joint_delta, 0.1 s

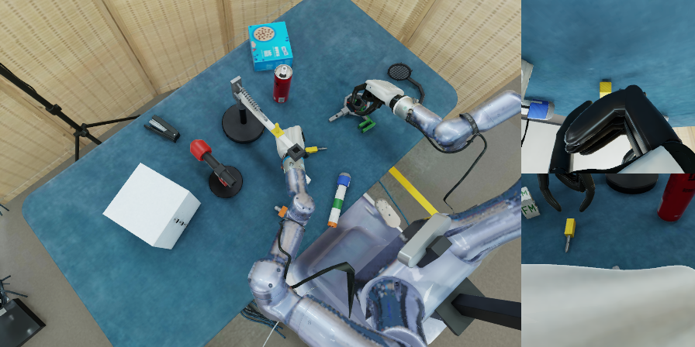R joints 31 -78 21 -113 -20 75 -30, 408 -279 94, 37 69 -62, 88 -47 0, 30, tips -23 94 113, -43 116 139, -31 76 72, -48 78 65, -63 79 55. L joints -60 -114 -37 -67 31 25 52, 424 -85 43, -33 -63 -71, 89 -46 0, 38, tips 11 92 118, 31 122 140, 29 79 84, 44 75 72, 59 76 62. Camera 242 261 920, 22 -19 -96, -65 -76 0

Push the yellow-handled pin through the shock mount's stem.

R500500500500500500500506t500500500i500500500 L512477482538552456479501t500500499i500499500m500500500
